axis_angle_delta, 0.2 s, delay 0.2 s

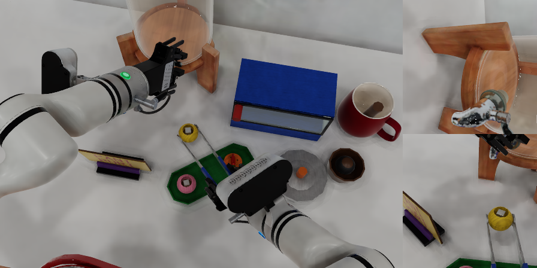R 325 -39 70, 52 46 -72, 67 -75 0, 39. L 484 60 170, 71 -35 -61, 62 -12 78, 24. Camera 115 -27 754, 39 5 -92, 12 -99 0

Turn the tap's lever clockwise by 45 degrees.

right position: 4.1 3.6 1.4; rotation: 0.15 -0.03 0.99 1.8; gripper: 3.3
left position: 0.0 -0.1 0.0; rotation: -0.58 0.65 -0.50 0.1; gripper: 2.3
